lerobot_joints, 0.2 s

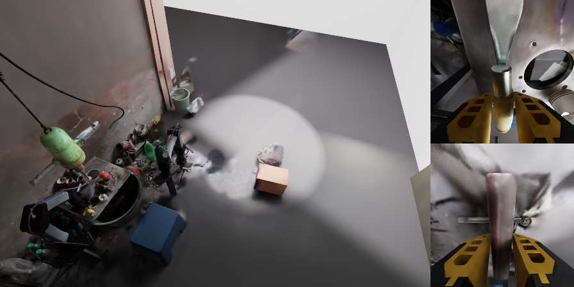R joints -58 166 70 2 0 6, 153 -604 -298, -4 7 -100, -90 -44 1, 30. L joints -44 91 48 -50 3 -63, 165 192 32, -7 -1 -100, 34 -94 -2, 29. Camera -842 3 1418, 43 -46 -78, -74 -68 0
{"right_j1.pos": -58.0, "right_j2.pos": 166.3, "right_j3.pos": 69.9, "right_j4.pos": 1.8, "right_j5.pos": 0.0, "right_j6.pos": 5.8, "right_grip.pos": 32, "left_j1.pos": -43.6, "left_j2.pos": 91.1, "left_j3.pos": 48.4, "left_j4.pos": -49.7, "left_j5.pos": 2.9, "left_j6.pos": -63.3, "left_grip.pos": 31}

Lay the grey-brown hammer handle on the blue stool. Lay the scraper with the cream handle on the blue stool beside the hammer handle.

{"right_j1.pos": -56.2, "right_j2.pos": 152.0, "right_j3.pos": 61.6, "right_j4.pos": -1.3, "right_j5.pos": 0.0, "right_j6.pos": 5.8, "right_grip.pos": 0, "left_j1.pos": -42.2, "left_j2.pos": 83.4, "left_j3.pos": 54.4, "left_j4.pos": -62.1, "left_j5.pos": 2.9, "left_j6.pos": -61.9, "left_grip.pos": 0}
